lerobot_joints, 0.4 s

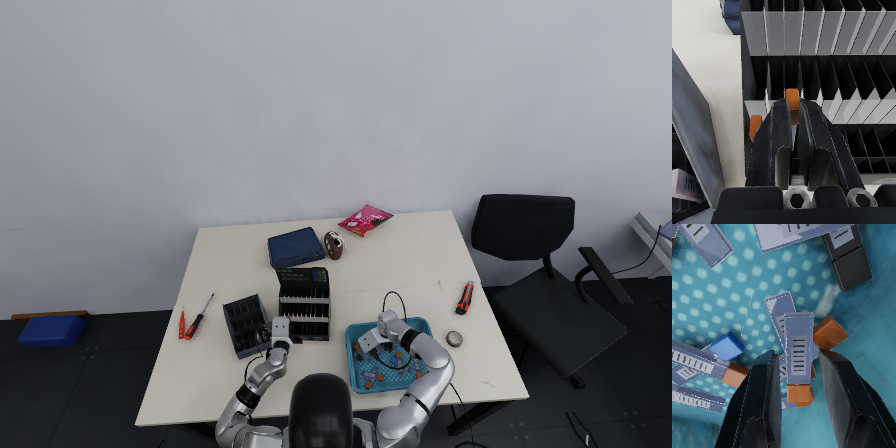R joints -83 -62 85 6 7 14 68, 287 -185 33, -2 1 -100, 91 41 -2, 27. L joints -30 44 -20 -25 -62 36 43, 365 128 103, 93 -9 -36, -10 -100 -1, 5. Camera -92 -32 1077, 67 -2 -75, -7 -100 -3
{"right_j1.pos": -83.3, "right_j2.pos": -61.7, "right_j3.pos": 85.4, "right_j4.pos": 5.5, "right_j5.pos": 6.7, "right_j6.pos": 14.0, "right_j7.pos": 68.0, "right_grip.pos": 32, "left_j1.pos": -30.0, "left_j2.pos": 43.8, "left_j3.pos": -20.3, "left_j4.pos": -24.6, "left_j5.pos": -61.9, "left_j6.pos": 36.0, "left_j7.pos": 42.5, "left_grip.pos": 7}

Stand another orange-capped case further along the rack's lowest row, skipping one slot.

{"right_j1.pos": -83.2, "right_j2.pos": -61.4, "right_j3.pos": 85.7, "right_j4.pos": 5.7, "right_j5.pos": 6.0, "right_j6.pos": 14.3, "right_j7.pos": 67.5, "right_grip.pos": 34, "left_j1.pos": -30.0, "left_j2.pos": 43.7, "left_j3.pos": -20.4, "left_j4.pos": -24.5, "left_j5.pos": -61.6, "left_j6.pos": 35.8, "left_j7.pos": 42.4, "left_grip.pos": 0}
